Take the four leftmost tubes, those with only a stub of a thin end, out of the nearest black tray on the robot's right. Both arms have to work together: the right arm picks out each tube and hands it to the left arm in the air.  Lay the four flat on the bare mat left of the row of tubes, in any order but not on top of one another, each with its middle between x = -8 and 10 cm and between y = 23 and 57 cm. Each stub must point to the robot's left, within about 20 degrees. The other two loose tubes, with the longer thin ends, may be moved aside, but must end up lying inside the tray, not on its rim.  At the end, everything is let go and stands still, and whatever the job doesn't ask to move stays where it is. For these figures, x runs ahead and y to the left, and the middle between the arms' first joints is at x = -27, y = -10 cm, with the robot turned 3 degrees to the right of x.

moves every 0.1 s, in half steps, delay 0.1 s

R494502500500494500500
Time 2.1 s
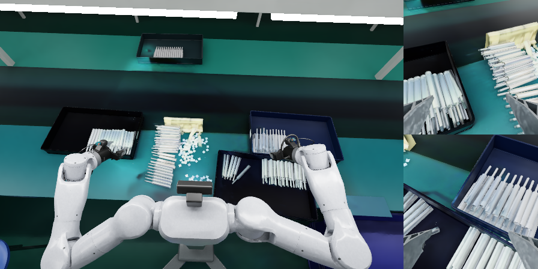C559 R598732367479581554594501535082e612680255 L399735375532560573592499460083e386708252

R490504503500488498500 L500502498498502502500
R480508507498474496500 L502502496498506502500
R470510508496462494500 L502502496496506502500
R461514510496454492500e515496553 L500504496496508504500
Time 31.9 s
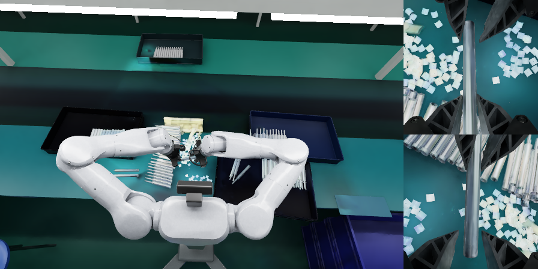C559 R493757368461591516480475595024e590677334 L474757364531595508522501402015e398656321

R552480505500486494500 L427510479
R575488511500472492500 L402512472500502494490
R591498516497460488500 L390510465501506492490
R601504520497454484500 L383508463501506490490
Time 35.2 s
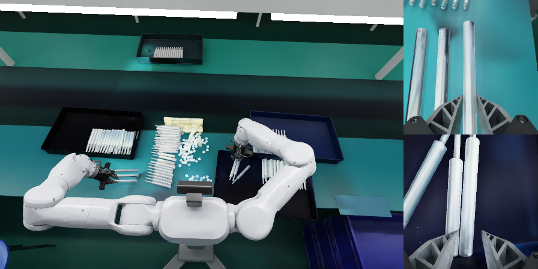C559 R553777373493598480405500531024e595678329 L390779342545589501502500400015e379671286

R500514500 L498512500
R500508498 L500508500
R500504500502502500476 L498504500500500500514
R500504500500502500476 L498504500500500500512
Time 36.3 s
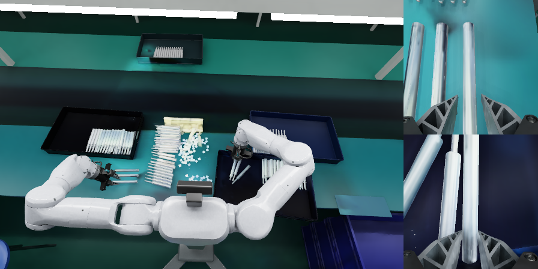C559 R553780373494598480405500532015e595679330 L390782342545589501502500400026e378672286

R500464498 L498450500500500500510
R502446498 L502426502500500500510
R494430498502502502490 L522418507500498502506
R488422497502504502490 L547420511500498504500
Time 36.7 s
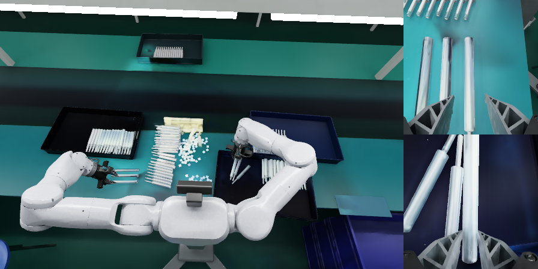C559 R553772371494598479405501532015e596676328 L390771342546589501503500400036e380665284

R466436498504516506490 L581440519500496504500
R446452499504526508490 L604458526500494506500
R424472497505536510490 L620468527500494504500e514470507
R410484500507542512490 L624470528500494504500e511480513
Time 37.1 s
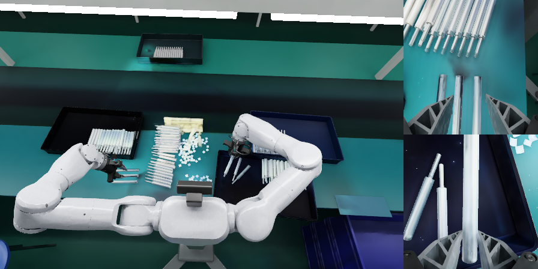C559 R544762371487598483412496547015e597671325 L407760347542590503508500400036e384657283

R401490494505542514490 L622476524498494506500
R401490494505542514490 L626476526498494504500
R401492492505542514490 L628476526500496504500
R401494490505544514490 L628476526500496504500
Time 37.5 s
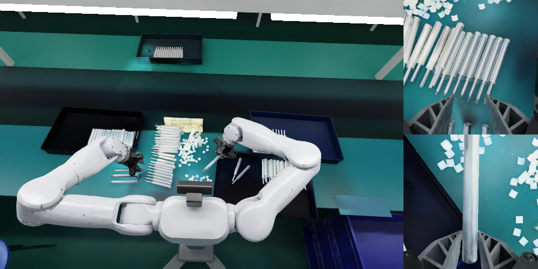C559 R524759370473596494433486573015e595671327 L431755353538593505515500401036e385656288

R403494490505542514490 L628474526500494504500
R403494490505542514490 L628476526500494502500
R407494490503540512490 L622480520498496504500
R413496487503534512490 L613484519496498506500
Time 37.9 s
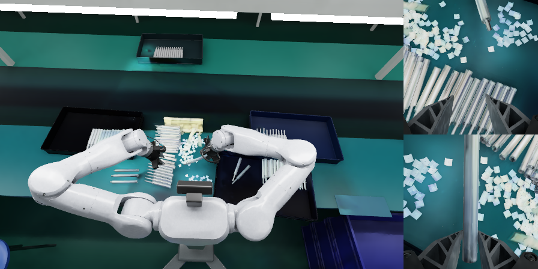C559 R505758370464593509463478590015e593673330 L457749360535593509523500403036e386659302

R435496490503524510490 L583490513498500506500
R457498489500514506490 L555494511500500506500
R478500495500506502490 L524498504
R490500497 L506500502
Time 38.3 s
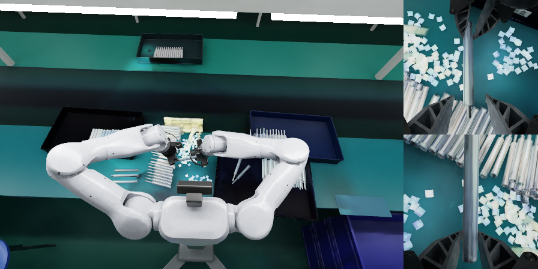C559 R494758368461591516480474595015e589677334 L472747363532594508524500403036e396652315

hold
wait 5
L502508500
L506516502
L512532501
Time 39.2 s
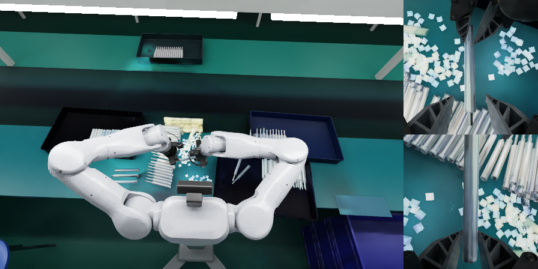C559 R493758368461591516480474595015e589677335 L473748363531595508524501403036e397652317

L516544503
L514538499
L510528497
L506514500498502498464
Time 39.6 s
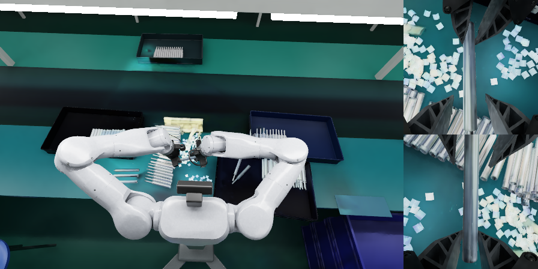C559 R493758368461591516480474595015e589677335 L475755364531595508524501403036e400653322

L504506498498500498464
L500502500500500500479
L500500500500500500485
L500500498500500500486
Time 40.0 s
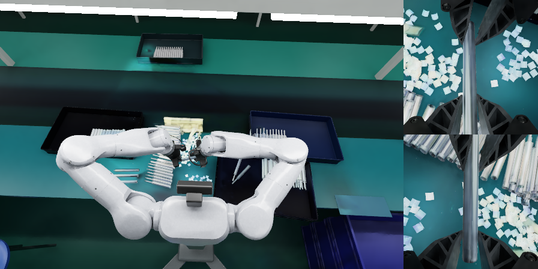C559 R493758368461591516480475595015e589677335 L476756364532594508524500403016e400654323

L500500498500500500486
R500498500500500500514
R500498500500500500510
R502498500500500500483 L490502497
R506498500500500500475 L480504495
R512492501500500500510 L455508485
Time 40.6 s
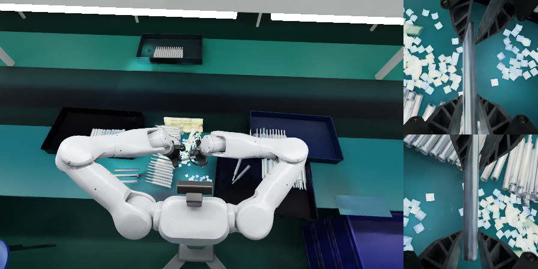C559 R492757368461591516480475595015e589677334 L475756364532594508524500403016e399654321

R522488503500502500509 L431514478500502500490
R537488510502506498507 L404518468498502500490
R532484502e519478477 L404508464500506494490
R536484504500500498540e520476475 L397508460501506492490e422574377
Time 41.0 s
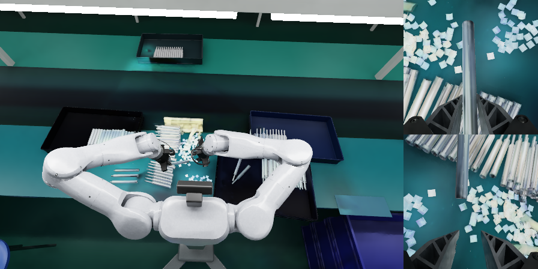C559 R496755368460590516480474595023e592675331 L460759358532594507519500402016e390658309

R541482507500500498540 L395506458501506490490e442564371
R545484509500502500540 L403506458501506488490
R547486509500502500526 L389506459501506492490
R549488509500502500513 L375508458502506496490
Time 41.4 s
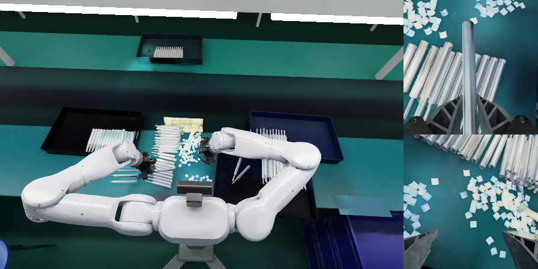C559 R504751369461591516480475595074e596672326 L440761349539592504512499401016e381663288

R549488511 L373510458502506498490
R549488511 L377510456500506496490
R549486511 L379510455500506496490
R547486513 L385518461500504498490
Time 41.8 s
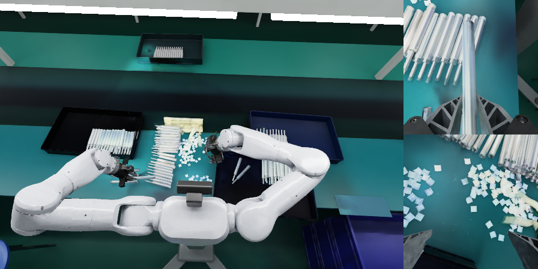C559 R513749371461591515479475595081e601672320 L416763340544590502504500400016e386654280

R547488513 L392524467500502498490
R541490511 L409534480
R535492510 L421542491
R524494506 L450536495
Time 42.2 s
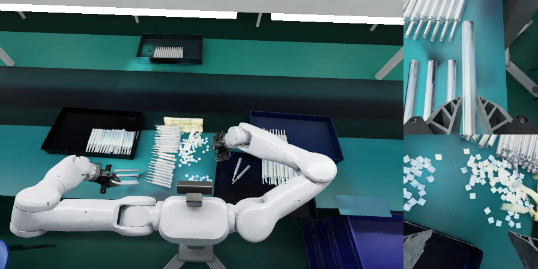C559 R520747372461591516480475595081e605672315 L396768334545589502502501400016e385656280

R516496505 L466526498
R510500501 L484512499
R506502502 L494504500
R504502500
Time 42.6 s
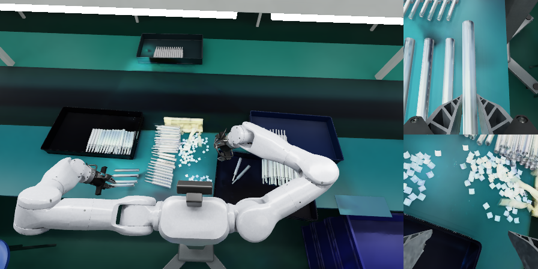C559 R523746373461591516480475595081e606672313 L390772334545589502503500400016e382660282

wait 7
L500508500
L500516500
L502528500
L500538498
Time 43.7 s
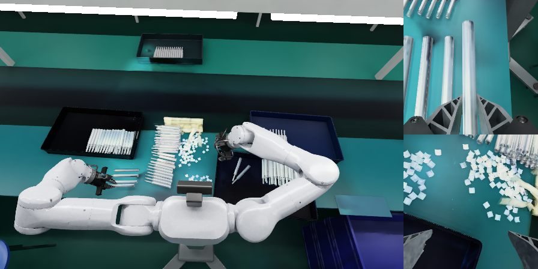C559 R523746373461591516480475595081e606672313 L390774334545589502502501400016e382662282

L500536498
L500528498
L500518498
L500512498
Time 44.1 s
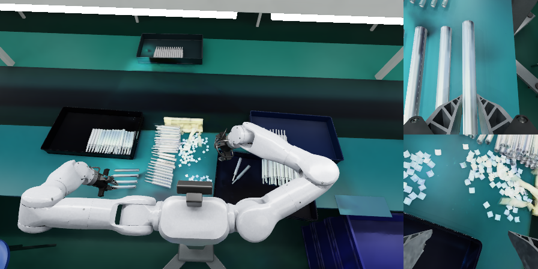C559 R523746373461591516481475595081e606672313 L390781334545589501502500400016e380666284

L498506498498502500514
L498504500500502500512
L500502502500500500509
hold
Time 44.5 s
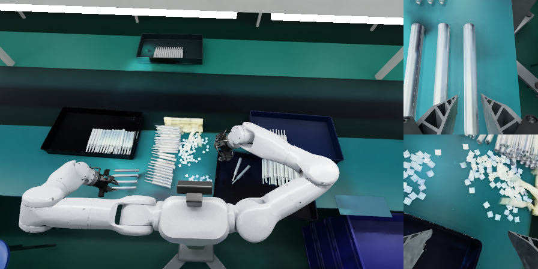C559 R523746373461591516481475595081e606672313 L390782334545589501501500400026e380667284

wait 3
L498492500
L496482500
L492456500
L490434501502500500500
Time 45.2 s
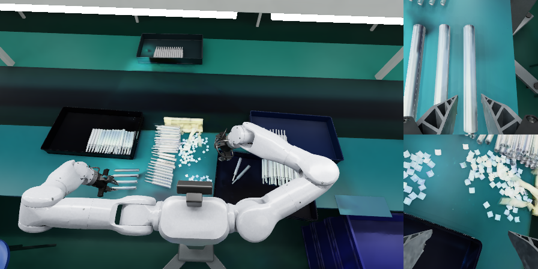C559 R523746373461591516481475595081e606672313 L389779333546589500502499400026e381665283

L482418507510500501540
L479410509516502503540
L477412511522500503540
L479418515526500502523
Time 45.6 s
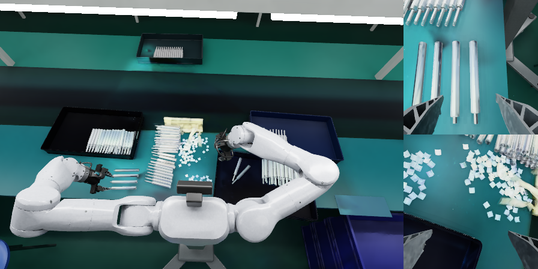C559 R523746373461591516481475595081e606672313 L386763335546589508501508400066e385655279

L485442509520500501510
L490462507514498501500
L496482502506498500500
L500494500
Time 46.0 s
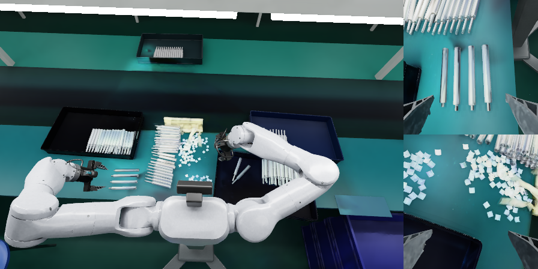C559 R523746373461591516481475595081e606672313 L383752337545587519502521402082e389649273

hold
hold
hold
hold
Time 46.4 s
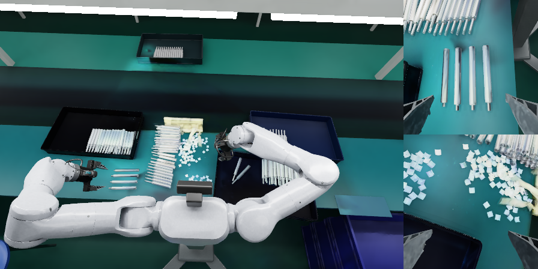C559 R523746373461591516481475595081e606672313 L383752337545587520502521402082e390649273

hold
hold
hold
hold
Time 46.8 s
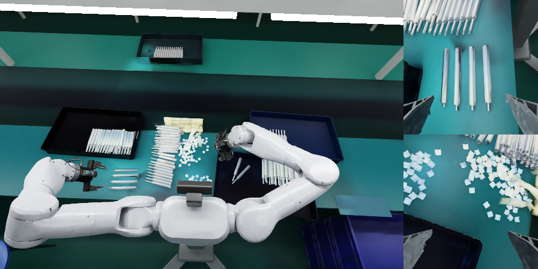C559 R523746373461591516481475595081e606672313 L383752337545587520502521402082e390649273

hold
hold
hold
hold
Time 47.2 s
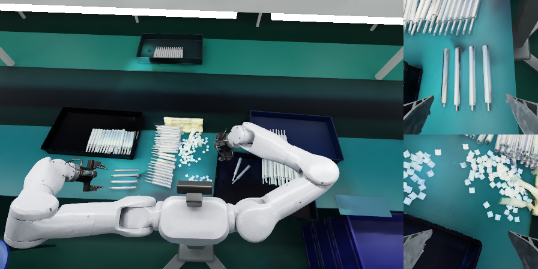C559 R523746373461591516481475595081e606672313 L383752337545587520502521402082e390649273

done
